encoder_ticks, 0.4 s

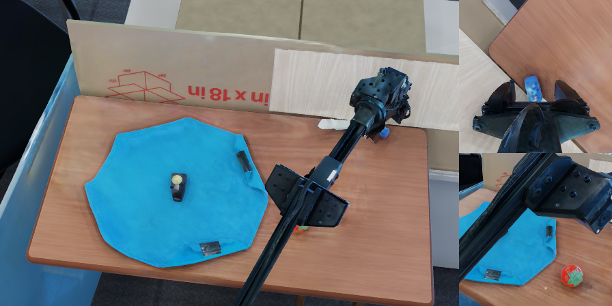R joints -27 54 -51 -2 76 -73, 451 -241 41, 13 -11 -99, -70 69 -17, 49. Camera -196 -40 965, 52 6 -85, 12 -99 0
1739,2665,1473,2031,2913,1220,49

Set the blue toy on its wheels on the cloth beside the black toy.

1739,2680,1475,2026,2897,1223,50
